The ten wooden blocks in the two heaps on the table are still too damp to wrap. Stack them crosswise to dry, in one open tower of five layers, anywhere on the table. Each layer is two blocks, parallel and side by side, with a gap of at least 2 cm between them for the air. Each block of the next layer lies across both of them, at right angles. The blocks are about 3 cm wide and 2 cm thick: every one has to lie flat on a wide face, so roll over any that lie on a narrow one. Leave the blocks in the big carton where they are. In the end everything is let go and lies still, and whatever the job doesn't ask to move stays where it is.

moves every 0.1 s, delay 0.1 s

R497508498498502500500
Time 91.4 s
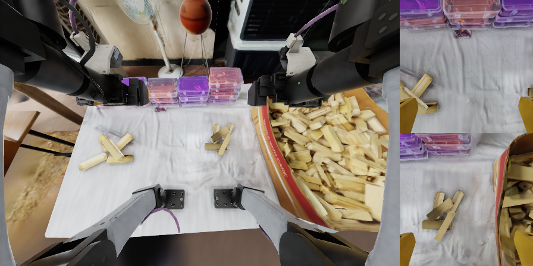C565 R549565305498588547600502501093 L447564306499588548600500501093

R494516496496504501500
R487537492491510502460
R482549488488515503460
R479557485486520503470
R480559486486523502490
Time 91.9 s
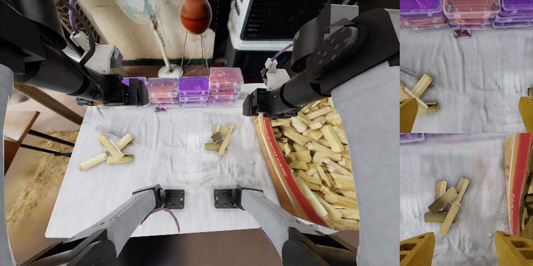C565 R542582301497595531600505493049 L447564306499588548600500501093

R481560487487526502495
R481561488487527502500
R482558490487526502500
R482557491487525502500
R485549493488521501500
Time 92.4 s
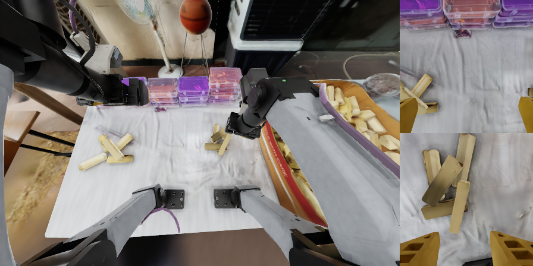C565 R533607295499600510595504468045 L447564306499588548600500501093

R487541493490519501500
R490528496494514501500
R492520496495511501500
R495511495496507501500
R496507495496505500500
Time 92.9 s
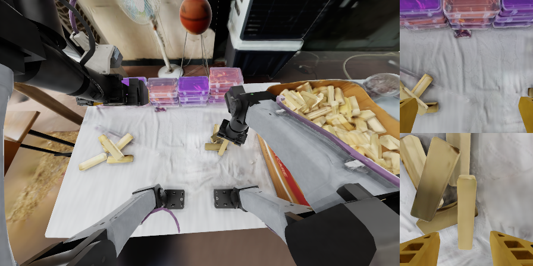C565 R530618295500600504589502454045 L447564306499588548600500501093

R498505493496503500500
R498505492496502500500
R498505491496502500500
R498505491496501500500
R499504492496501500500
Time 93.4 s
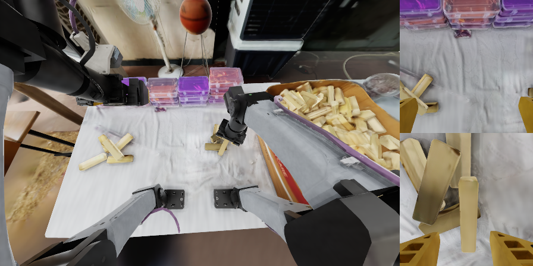C565 R529619295500600503588502452045 L447564306499588548600500501093

R500502494497501500500
R500501495
R500500495
R500500495
R500500496
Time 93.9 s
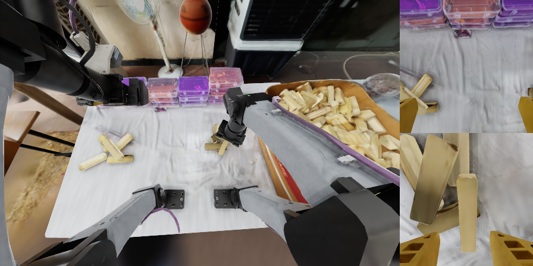C565 R529619294500600502587501451045 L447564306499588548600500501093

R500500497
R500500498
hold
hold
hold
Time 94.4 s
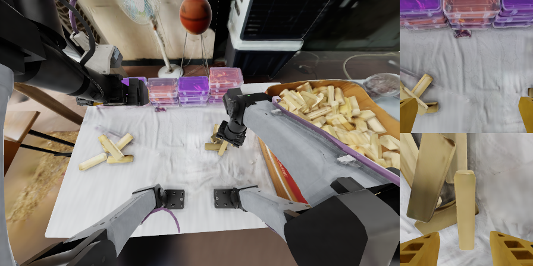C565 R529619293500600500587500451045 L447564306499588548600500501093

hold
R500509500 L494507498499497500500
R500517500 L489514495498495499500
R500522502 L475530489496488498460
R499521508503499501500 L461539485496483498460
R498514512505500501500 L454545483496479498478
R498509513506499501500 L452545484497478499500
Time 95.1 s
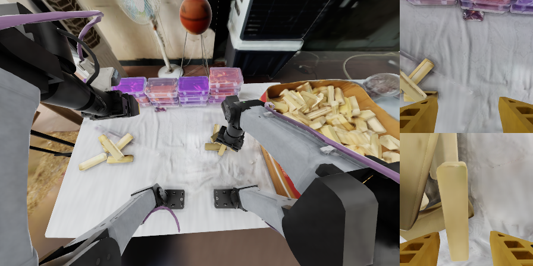C565 R530627290501600495587497451045 L437580300496593536598497518053

R498504513506500501500 L451545486498478500500
R499502512506500501500 L450546486498478500500
R499501510505500501500 L448547487497477500500
R499501509504499501500 L446551488495476500500
R499500508504499501500 L448551489495477500500
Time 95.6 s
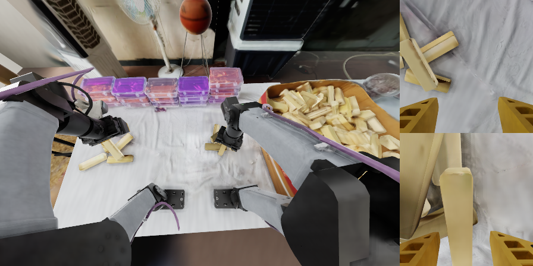C565 R530628291501600497587498451045 L419601292492597525589496546053

R499500508504500500500 L450549488495478501500
R500500507503500500500 L457539490496481502500
R500500505 L463532492497483502500
R500500503501500500464 L473521495498488502500
R500501502501499500464 L480515495499490502500
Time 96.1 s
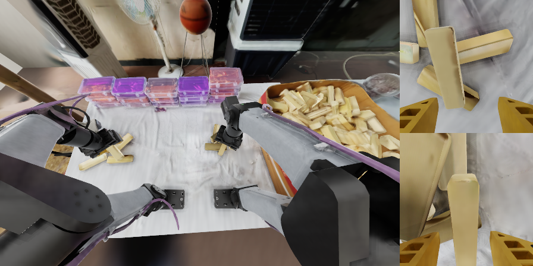C565 R529628293500600500587500451026 L404618287489598515577498564053

R501501501500500500483 L488509496499493501500
R500501501500500500488 L493506497499495501500
R503483496502497498488 L496504497499496500500
R506466491503495496488 L497504497499497500500
R511467484503486486490 L498504496499497500500
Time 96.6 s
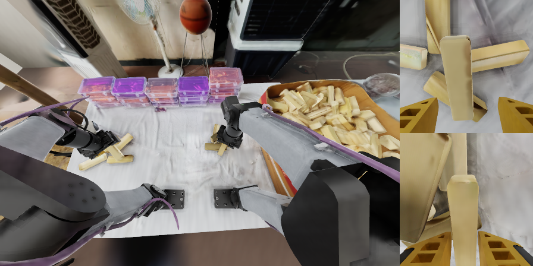C565 R529627292500600500588500452022 L402619287487598515575499567053

R515471479503477476490 L498504496498497499500
R520481476501471467490 L498504496498497499500
R527489474500469463490 L499502497
R532493472500470460490
R534493474501470459490
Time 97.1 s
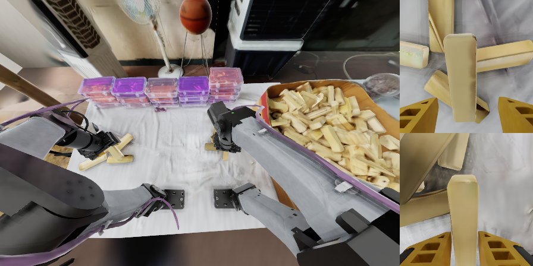C565 R531623284529595509595473485022 L401621286487598513573500569053

R533492478503469459490
R533492481504469459490
R531495486505469459490
R527497491505470459490
R522496497506476466490
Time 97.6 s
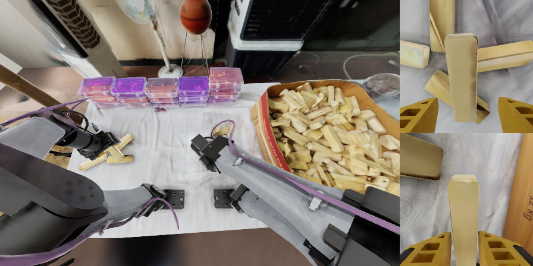C565 R539627274560575529572434523021 L401621286487598513573500569053

R516495502507482473490
R510501508508489484490
R506510509506494490490
R504511509505497494490
R502508508505498497490 L499498501
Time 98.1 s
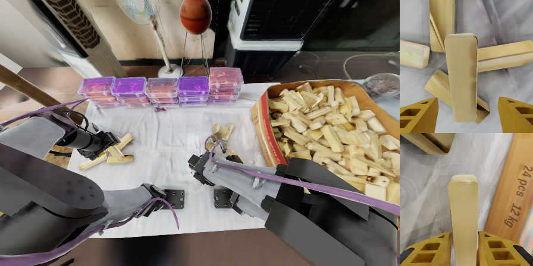C565 R542632273569561538551421533021 L401621286487598513573500569053

R501503508506498498490 L499498501
R502500507505498498490 L499498501
R502500505503498498490 L499498501
R502499503 L499498501
R501499502
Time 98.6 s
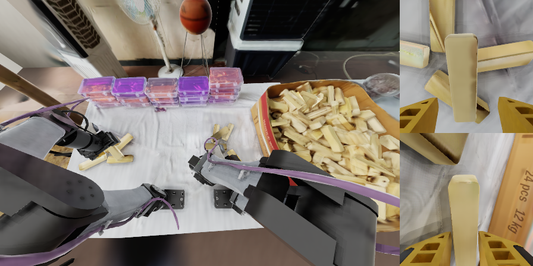C565 R542634274569559542550419531022 L401620287487598513573500569053

R501499502
R501499502
R501499501
R501499501
hold
hold
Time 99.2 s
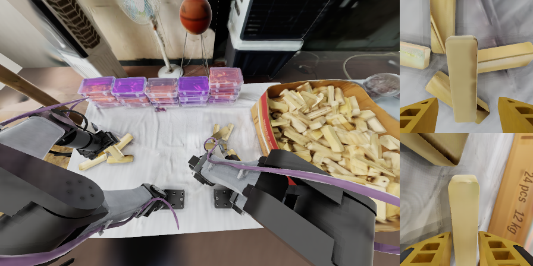C565 R542634275569559542550419531022 L401620287487598514573500569053

hold
hold
R501498500501500499514 L498508500
R501498500501500499508 L496516499
R501498500500500499505 L495522500
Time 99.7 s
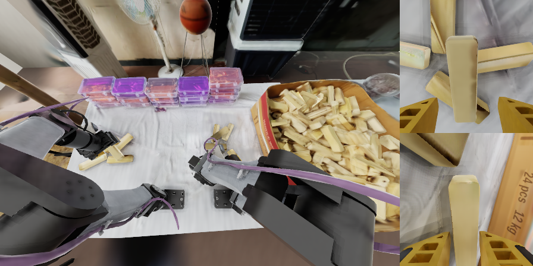C565 R542634275569559543550419531032 L401620287487598514572500569053

R502497500 L496528501
R493495494 L498528501
R483494488 L499524501
R473489482496501505500 L499518501
R468484478492504513500 L500514500
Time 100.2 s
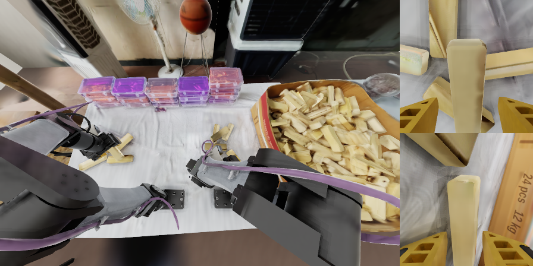C565 R538634273567558546548419533030 L399625287487598513572500570053

R482481482488506517500 L501514499
R497480487486505518500 L502514499
R507481491483503516500 L503514498
R509482494482500515500 L503514498
R508485496481496515525 L503511498499501499460
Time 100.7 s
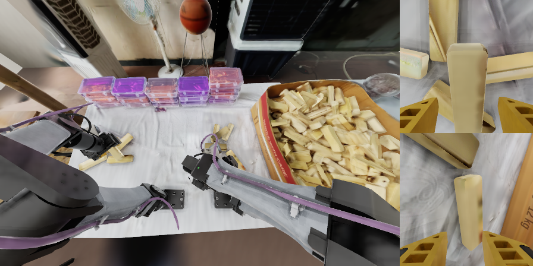C565 R535628271552578535570438534030 L399627287487598513572500570053

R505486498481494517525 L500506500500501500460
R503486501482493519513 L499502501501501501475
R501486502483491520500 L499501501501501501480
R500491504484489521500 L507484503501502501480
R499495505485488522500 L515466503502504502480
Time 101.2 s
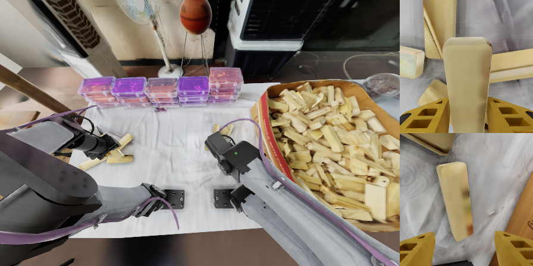C565 R541624271536592517583460539054 L400628286488598513572500569029

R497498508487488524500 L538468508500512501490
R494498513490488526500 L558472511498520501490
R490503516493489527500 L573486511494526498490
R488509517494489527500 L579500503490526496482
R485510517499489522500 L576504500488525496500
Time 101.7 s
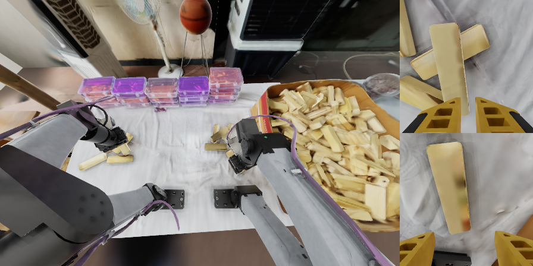C565 R546628269513599496589490545054 L419622294490598516588501548009

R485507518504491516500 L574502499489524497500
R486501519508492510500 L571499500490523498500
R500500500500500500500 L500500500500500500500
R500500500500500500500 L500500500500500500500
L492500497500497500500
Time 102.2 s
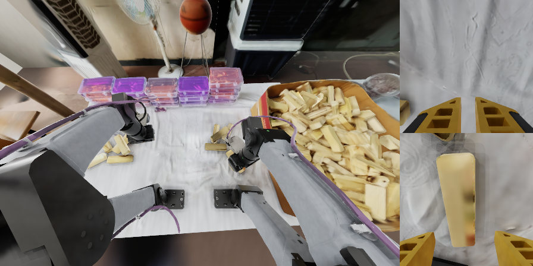C565 R545630271507600495587497549054 L434625297494599511596502528009

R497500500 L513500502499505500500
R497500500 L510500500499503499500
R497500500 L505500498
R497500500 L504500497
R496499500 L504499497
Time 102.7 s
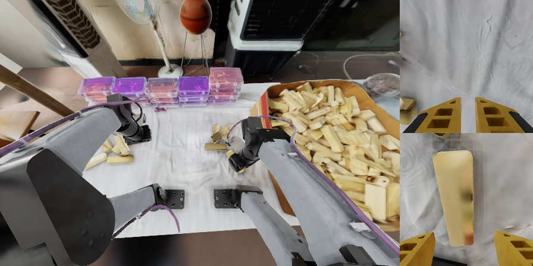C565 R545630271507600495587497549054 L437625298494599512597503524009

R496499500 L504499497
R497499500 L503499497
R492499505502499505500 L492490497499496498500
R487499509504497507500 L481480497499492498500
R486507510505497508500 L458479496497483496540
R489515511506497508500 L439481495495476494540
R491519510505497506500 L438493492492475492525
R494519510504497504500 L448500488491478491500
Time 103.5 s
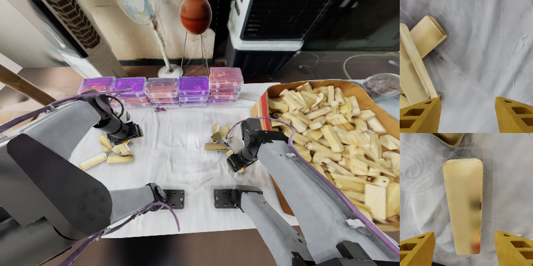C565 R542634271501600495587502549054 L418621297494600507588502547049

R495513512505497503500 L468505490492485492500
R497510512505498503500 L481507492494489493500
R497505511505498502500 L493504495496493495500
R497503510504498502500 L498500497498495496500
R497501508504498502500 L500495499499496498500
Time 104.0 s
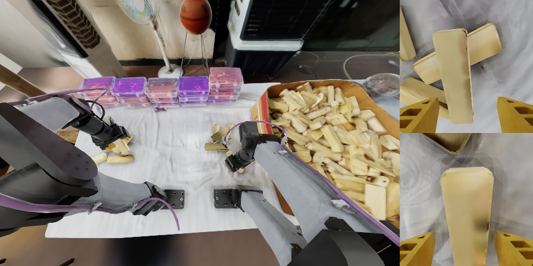C565 R542637272500600497587502550054 L409625294500600500582501557051

R497501507503498502500 L499494500500497498500
R497501506503498502500 L499494500500497498500
R497500506503498502500 L499494500500497498500
R498501505502499502460 L500496499500497498500
R498501504502499501460 L501499498499498498500
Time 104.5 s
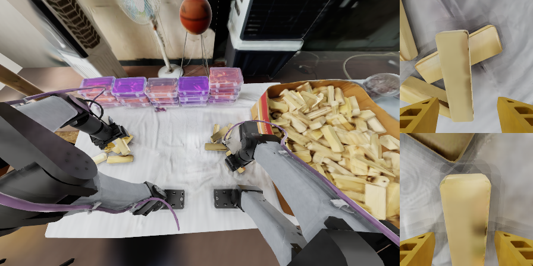C565 R542638274499600499586501551035 L408623295500600500581500559051

R499501502501499501474 L502500498
R499500501500499500479
R500477502502501500479
R499453503503502500479
R490432507503507500490
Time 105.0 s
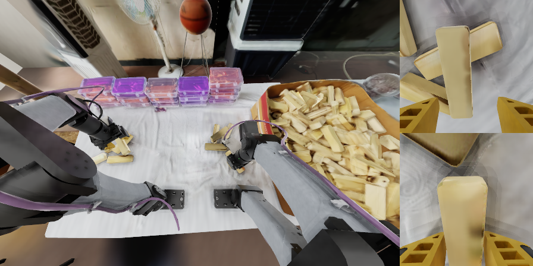C565 R541635274498600500586501551031 L409623294502600499580499559051

R479421509502512500490
R455446506497516501490
R439473504493521501490
R431497507492525500490
R430504516495529499490
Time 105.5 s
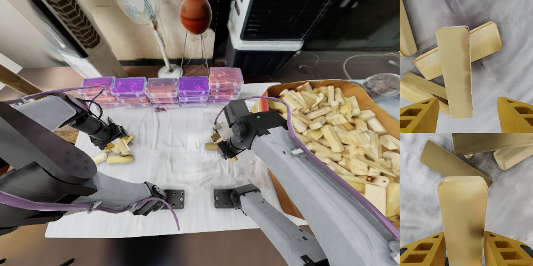C565 R522618281498600501588501547031 L409623294502600499580499559051

R430505526501531500490
R426505536505531501490
R424507539507530502490
R423509539506529502490
R431510534506526502490
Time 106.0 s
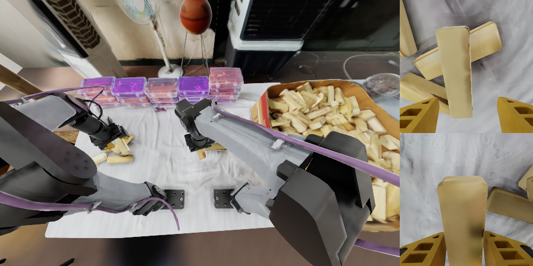C565 R493625289500600498597501523031 L409623294502600499580499559051

R438511531505524501490
R456510522503519501490
R468510517502515500490
R483504511502511500490
R490499508503508500490
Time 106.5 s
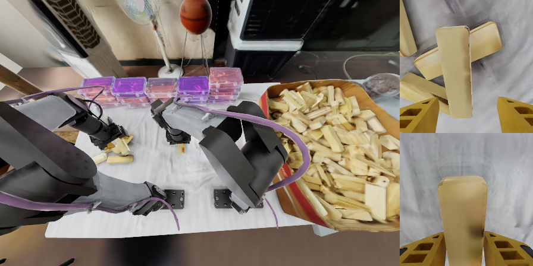C565 R476632296499600498600501505031 L409623294502600499580499559051

R493495507503505501490
R494494506503504501490
R494494506503503500490
R495494505503503500490
R495494505502502500490
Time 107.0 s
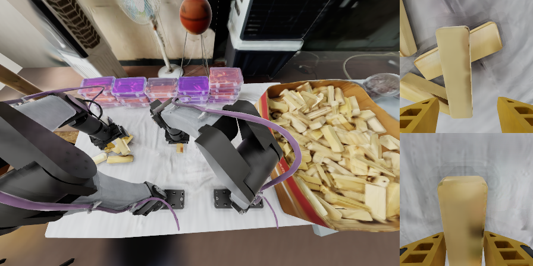C565 R475631297498600499600502502031 L409623294502600499580499559051

R498496503
R501498502
R503501500
R504502499
R504502499
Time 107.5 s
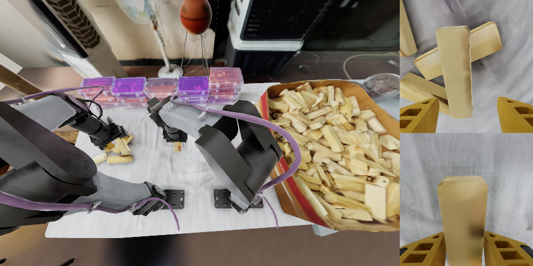C565 R473630298497600501600503501031 L409623294502600499580499559051

R503501499
R503500499
R502500500
hold
hold
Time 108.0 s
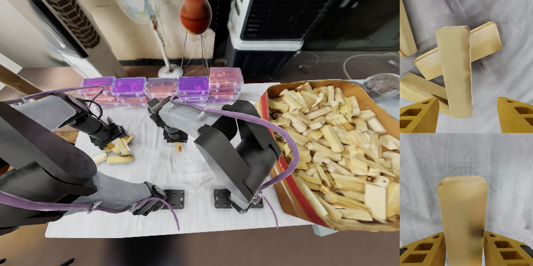C565 R474630297498600500600502501031 L409623294502600499580499559051

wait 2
R502507500501500499490 L494502501501498501500
R503514500 L488503501501497502500
R503520500 L489511501501497502500
R502524499 L491518503502498503500
R502522499 L495521503501499503500
R501517500 L498523500
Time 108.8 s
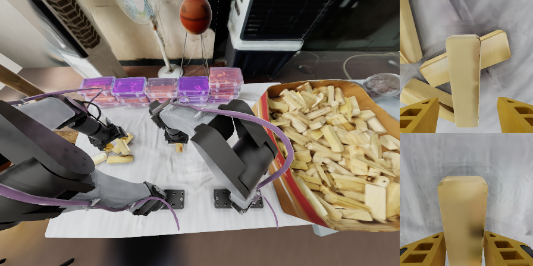C565 R475635297500600500600500501031 L405626295500600501579499561051

R500512500 L501520498
R501509500 L501516498
R502509499 L501511498
R503509498 L502509497
R503509498 L503508496
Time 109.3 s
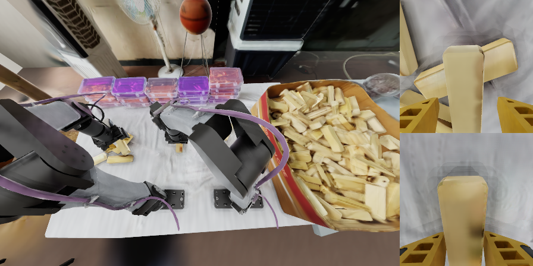C565 R474636298499600501600501501031 L405630296500600501579499561051

R502506498 L503508495
R500503500500500500514 L503508495
R499502501500500500510 L504508495
R500501500500500499508 L503506496499499500460
L501504498499499500460
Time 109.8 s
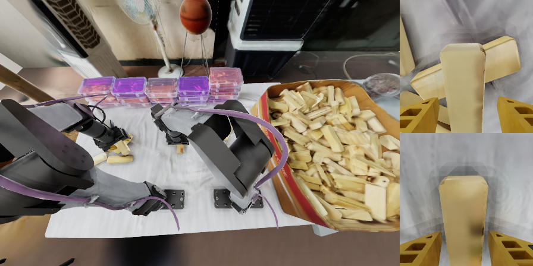C565 R475638297500600501600500501041 L406631294500600500579499561033

R500475500501501500500 L500501500500499501476
R499451501502502502500 L500501500500499500480
R512437503501513502512 L509482500501502501480
R526428506502523503512 L518464501501504502480
R548443507501531502506 L541464503502513502490
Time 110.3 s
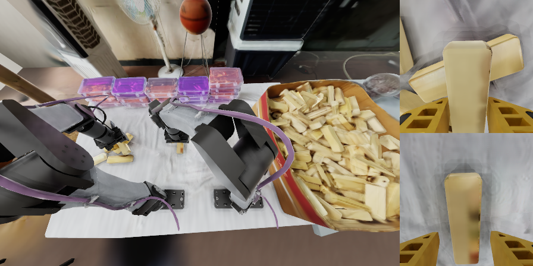C565 R476628298499600502600501494052 L407631295500600500579500561029

R565462509499536501500 L563467503502522502490
R573480507498538500500 L577480500501527501490
R574491502496537500500 L580489497499529500490
R571492502497536500500 L576493497499529500490
R567490505499535501500 L573492499500528501490
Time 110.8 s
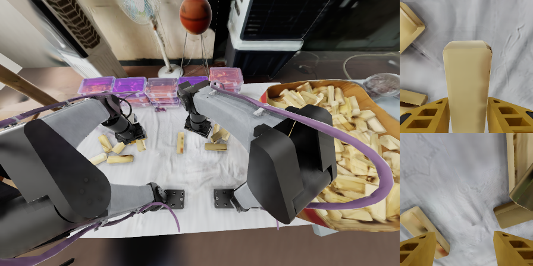C565 R503621305500600502586501448052 L436625298499600503596500529029

R559493503499531502500 L564495499501524501490
R552498501499527501500 L556498499501520501490
R536504499499520501500 L537504499501513500490
R524508499500514501500 L524507502502508500490
R511504500501508501500 L510504504503503500490
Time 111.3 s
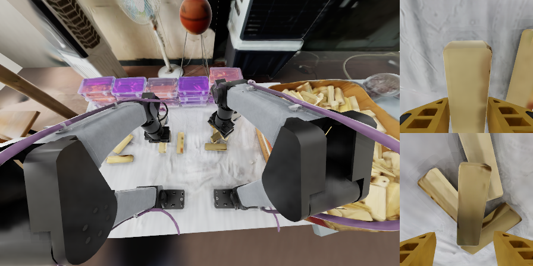C565 R523624307501600498564498423052 L458628297500600500600500500029

R504500501502505501500 L505500505503501500490
R501496502502503501500 L502498504
R501496501502502501500 L501498503
R501496500 L501498502
R501496499 L501498501
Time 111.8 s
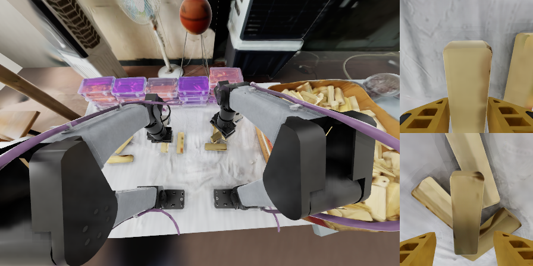C565 R524625307501600499562499421052 L459629298500600502600500500029

R501496499 L501498501
R501496500 L501498501
R501495500 L501498501
R500496500 L500498501
R500497500 L500498501
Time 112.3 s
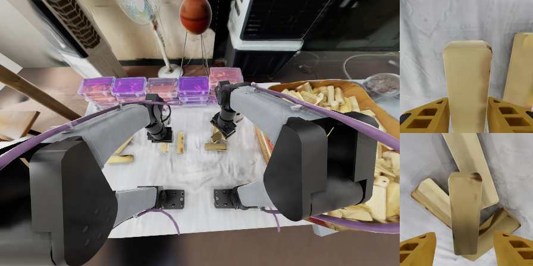C565 R525624307501600500561499420052 L459629298500600502600500500030

L500498501
L500498501
L500498501
L500498501
L500498501
L500498501
L500498501
L500498501
hold
L500498501
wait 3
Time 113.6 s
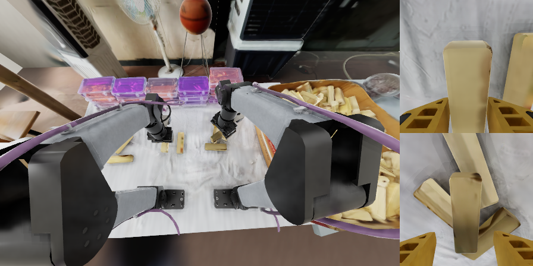C565 R525624307501600500560500420052 L459628298500600503600500500030

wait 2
R500508499 L500509501
R500516499 L500519501
R500521500 L500526501
R499522505 L500531498
R498519507 L500528498497500500490
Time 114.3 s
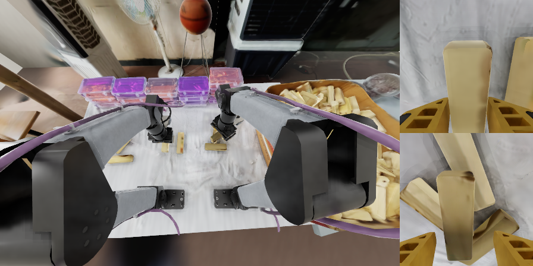C565 R525628305501600499560499420052 L459632298500600505600500500030

R498517508 L500523498
R498513506 L500517498
R499509506 L500514496
R499507504 L500513494496500500490
R499507503 L500513493496500500490
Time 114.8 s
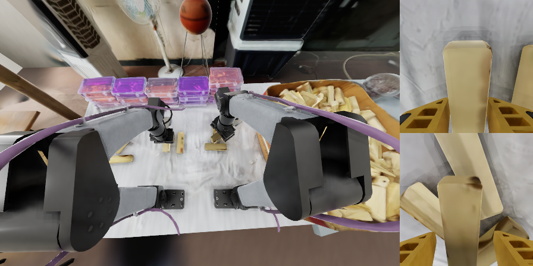C565 R525630306500600501560500420052 L459634300500600506600500500030

R499507503 L500513493495501500490
R499507503 L500513492495500500490
R499506502499500500460 L500511493496500500514
R499504502500500500460 L500507496498500500511
R500501501500500500476 L500503499500500500509
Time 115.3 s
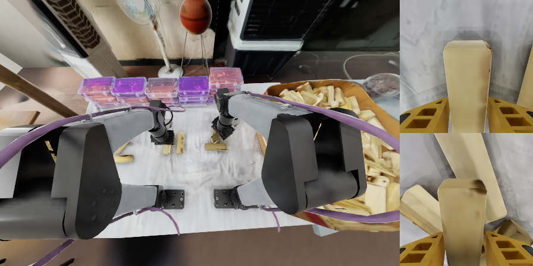C565 R525632307501600500560500420030 L459637298500600502600500500041

R500501501500500500479
R494483501501497500479 L500476500501502500500
R487464501502494500479 L500450501502503500500
R477463501502480500490 L488428502502508500513
R469466501503467500490 L477416501502514500513
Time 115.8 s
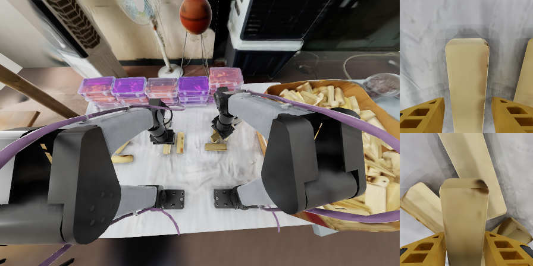C565 R523628308500600501564500423031 L459629300500600506600500498046

R466475496502457500490 L452441492498518501508
R467480494501453499490 L435470482494521501500
R467481497501451499490 L426495480492524500500
R465483499501450499490 L426506487493528500500
R466487498501450498490 L428512496496530499500
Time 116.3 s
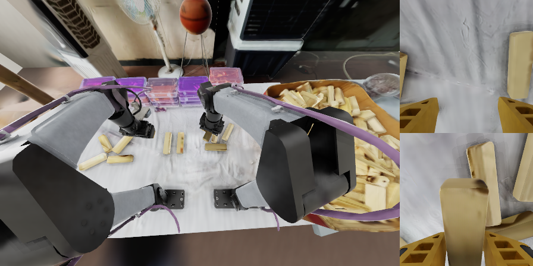C565 R509624307499600503595502468031 L431618299498600504599502485053

R466490497500450498490 L428514501499531500500
R467490497500449498490 L434515505501529500500
R466489499500449498490 L439516509503527501500
R466489499501449498490 L455515508502522501500
R465490498501448498490 L467515507502517501500
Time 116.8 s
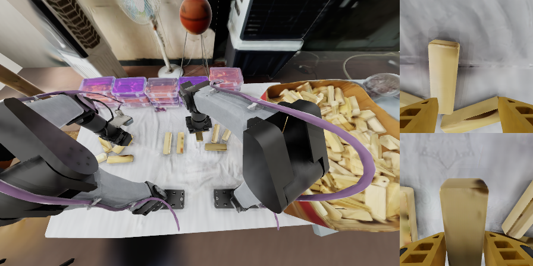C565 R495623307498600503596501528031 L407628297501600499592498460053

R466490497501448498490 L481506506502512501500
R466490498501448498490 L488500506502508502500
R466489498501449498490 L491494506503505502500
R466489498500449498490 L492493505502503502500
R466489497500448498490 L493493504502502501500
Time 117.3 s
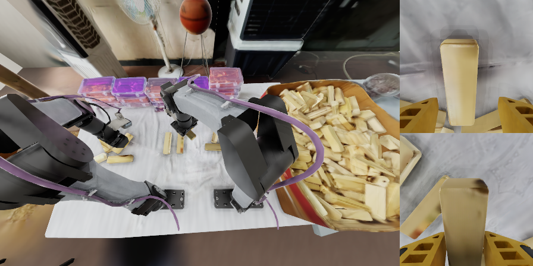C565 R481623307498600503562499578031 L404631298501600499588498452053

R467490497500448498490 L493493504
R471494495500453498490 L495494503
R474498495499457498490 L498497500
R481503494498467498490 L501500498
R486507495497475499490 L502500498
